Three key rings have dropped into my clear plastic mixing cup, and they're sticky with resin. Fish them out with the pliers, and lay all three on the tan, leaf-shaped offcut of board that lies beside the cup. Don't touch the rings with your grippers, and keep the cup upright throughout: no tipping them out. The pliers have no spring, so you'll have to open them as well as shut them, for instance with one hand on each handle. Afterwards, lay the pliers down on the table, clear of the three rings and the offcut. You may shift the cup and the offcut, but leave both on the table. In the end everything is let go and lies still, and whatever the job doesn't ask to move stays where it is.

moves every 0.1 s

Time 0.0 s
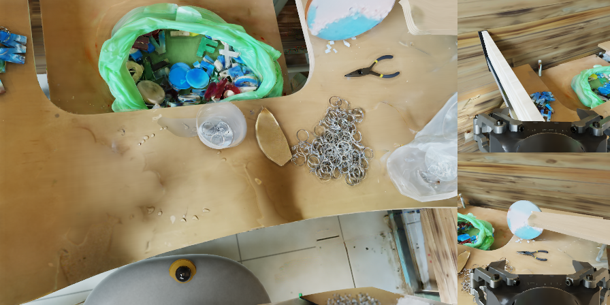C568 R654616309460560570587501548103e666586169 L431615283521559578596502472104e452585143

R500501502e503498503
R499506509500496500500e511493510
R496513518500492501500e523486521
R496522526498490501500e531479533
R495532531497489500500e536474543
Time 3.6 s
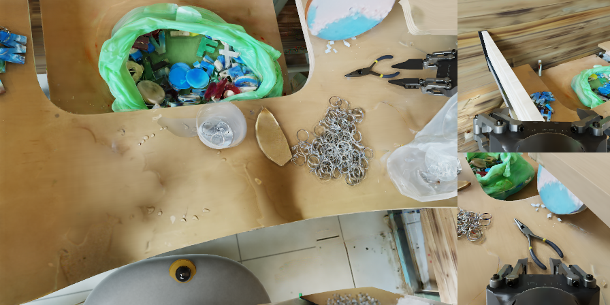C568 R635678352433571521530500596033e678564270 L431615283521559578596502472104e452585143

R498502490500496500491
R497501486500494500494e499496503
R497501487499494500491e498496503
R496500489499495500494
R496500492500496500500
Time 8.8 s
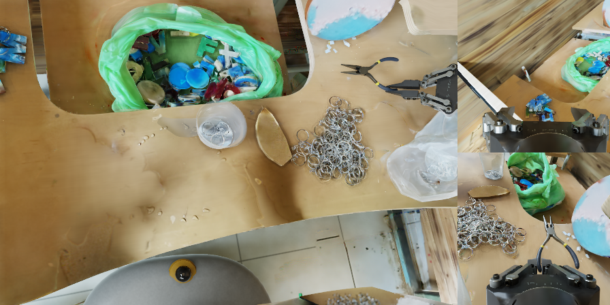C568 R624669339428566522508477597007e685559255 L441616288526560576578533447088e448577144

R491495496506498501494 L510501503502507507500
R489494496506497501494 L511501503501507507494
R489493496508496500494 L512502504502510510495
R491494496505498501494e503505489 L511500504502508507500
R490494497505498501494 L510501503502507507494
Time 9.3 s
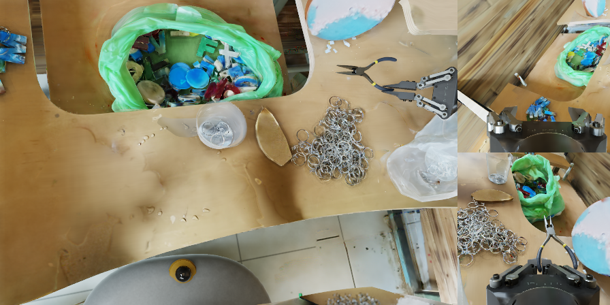C568 R620666338427563526504466594007e687560250 L445617289527562574565545439081e445576146

R489495495507497500494 L512502504503510510494
R490496495505497501494 L511501503502507507500
R489495496506497501494 L510501504502507507494
R489494496508497501494 L512501505502510510495
R491495495505498501494 L511500504502507506500
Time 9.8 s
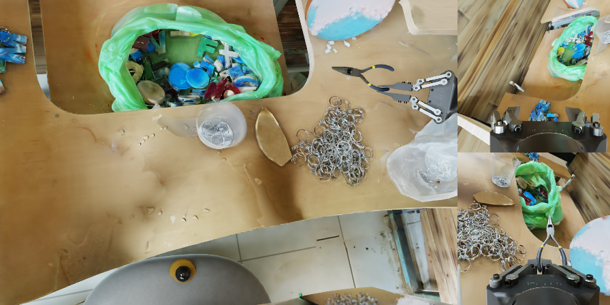C568 R616663336425559530501455589007e688561246 L450617292528563572547556432072e442575148

R491496495505497500494 L510500503502507507494
R489494496508497500494 L511501504503510510495
R490495496505498501494 L511500504502508507500
R490495494505497501494 L510500504502507507494
R489494495508496501494 L512501505503510510494
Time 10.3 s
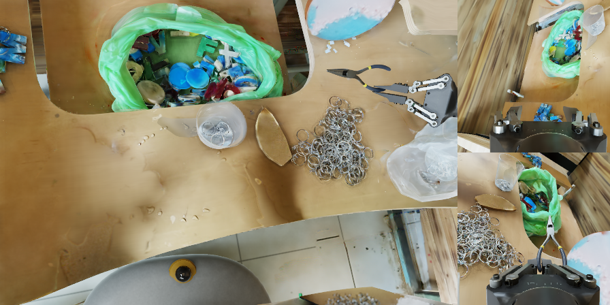C568 R612661334424555533497445584007e688561243 L455618293529565571529565429065e440574150

R491496495505498501494 L510500503502507507500
R490497496503498500494 L510500503502506504495
R488495497504497500494 L512501505504507505500
R491495498503498500494 L510501504503505503500
R491496497503498500494 L511500503502505502495
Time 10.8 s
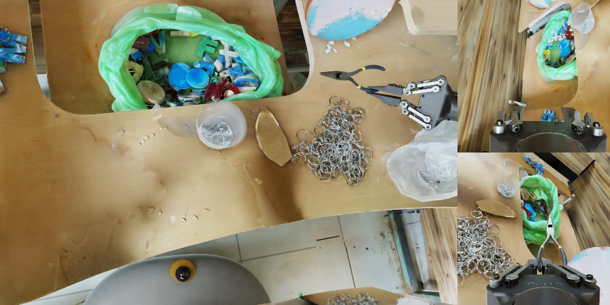C568 R607659333422553534494440580007e689561242 L459618295531564570515570430058e438574152

R488495498504497499494 L513500504504507503500
R490496499502497500494 L510500503503505502500
R490495499502497500494 L510501503503504502500
R488495499503497499494 L512501505504506504500
R490495499503498500494 L511501503502505502500
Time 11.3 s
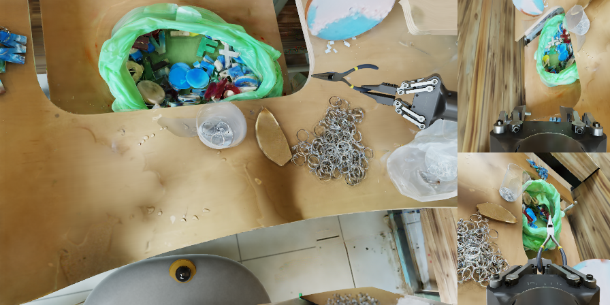C568 R603657332421552533490437577007e689561242 L464619297534562571506574433055e437574153

R490495499503498500494 L510500503503505502493
R488495498503497499494 L512500504504506503493
R490496498502498500494 L510500503502504502495
R489495499503497500494 L511500503503505502495
R488495498503496499494 L513501504504506503500
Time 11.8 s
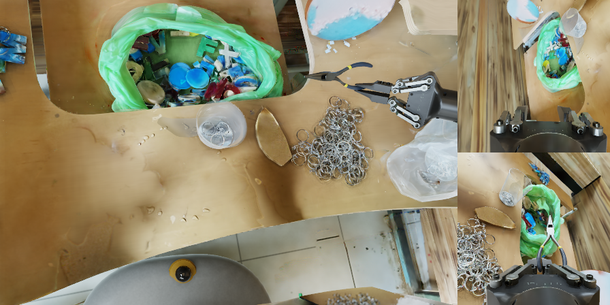C568 R598655331420551532486433573007e689561243 L469619299538560571496578437047e435574155

R490496498502497500494 L510501503503505502500
R490495499503498500494 L511500503503505502500
R488495498503497499494 L512501505504506503500
R489496498502498500494 L510500503502505502500
R489496499503498500494 L510500503502505502493
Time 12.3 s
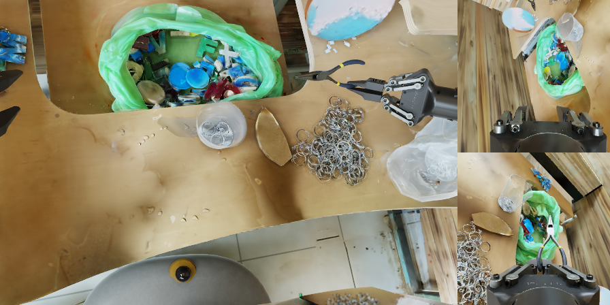C568 R593653331420550532483429569007e688561243 L474619301541558570487580442045e432574158

R488496498503497499494 L512501504504506503493
R490497497502497499494 L509501503503504501495
R490496498503497499494 L510500502503505502495
R488495498503497499494 L513500504504506503500
R489495499502498500494 L510500503503504502500
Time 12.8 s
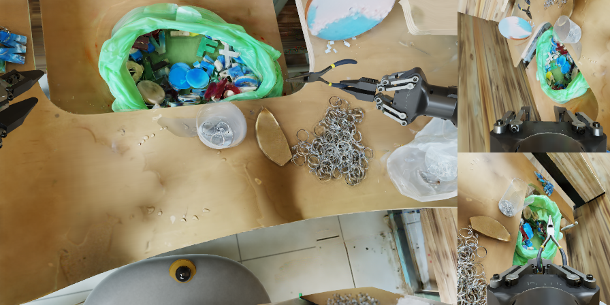C568 R588651330419550530479427565007e688561244 L479620302545556570478583448036e430574161

R489495499503497500494 L510501503503505502495
R488495498505496499494 L513501504504507503500
R490496498503497500494 L509500503502505502500
R490496498505494500494 L509500503503505502500
R487495499509491499494 L511501504505508503500
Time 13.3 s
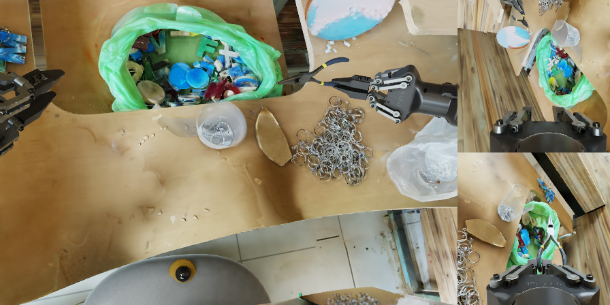C568 R584649329417548529475423558007e688561246 L483620304548554569471584454032e428574164

R492497500506494499494 L509501502504506502500
R492497499506495499494 L508501502504506502500
R489497498508492498494 L512500502506509503500
R490497498506494499494 L509500502504506502500
R490496498506494499494e499503504 L508501502504506502495
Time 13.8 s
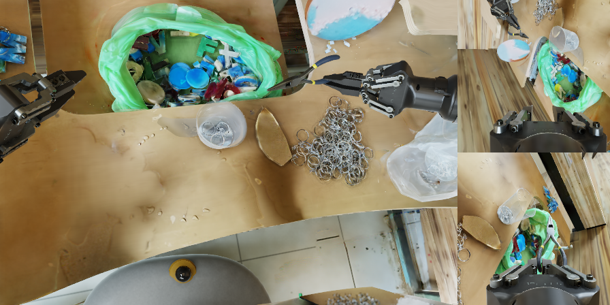C568 R579647329415547525466416543007e687560250 L489620305555551566461586467031e425574168

R489497497508492498494 L512501503507509503495
R491496498506494499494 L508501502505506502500
R490497497506494499494 L508501502504506502500
R488496497508492499494 L512500503506509504500
R489496498506494499494 L509501502504507503500
